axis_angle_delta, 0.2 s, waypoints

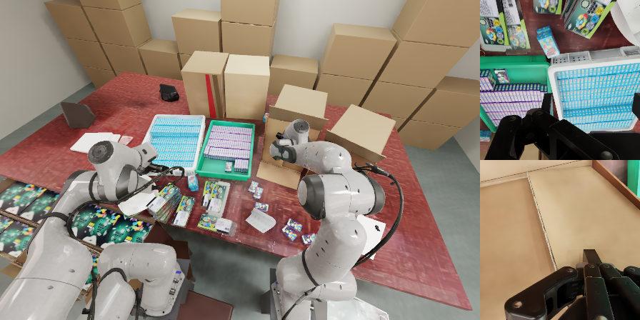R 726 -260 271, 55 3 -83, 36 89 27, 0. L 353 360 394, 47 2 -88, 2 100 3, 88. Camera -114 -45 1078, 64 4 -77, 9 -100 2

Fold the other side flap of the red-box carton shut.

right position: 0.0 -1.0 -0.4; rotation: -0.50 0.81 0.32 1.9; gripper: 0.0
left gripper: 8.8
